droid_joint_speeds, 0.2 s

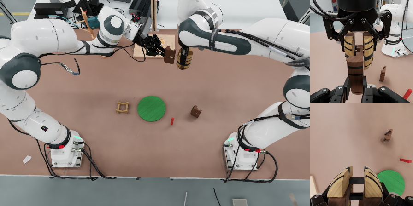R joints 41 -6 5 -112 -2 102 150, 359 -167 368, -2 -8 -100, -97 24 0, 83. L joints -30 8 -16 -112 -69 131 102, 390 -55 379, -21 -83 -52, -97 24 1, 26. Camera -281 -27 1123, 44 2 -90, 2 -100 -1

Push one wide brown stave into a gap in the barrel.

[0.00, 0.00, 0.00, 0.00, 0.00, 0.00, 0.00, 0.51, 0.00, 0.00, 0.00, -0.01, 0.00, 0.00, 0.00, 1.00]
